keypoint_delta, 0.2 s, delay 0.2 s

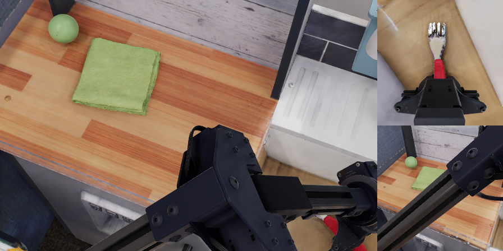R 218 679 176, -1 100 0, 78 0 62, 21. Camera 732, 0 89 46, 100 0 0

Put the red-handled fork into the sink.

R500500500491500492512500509
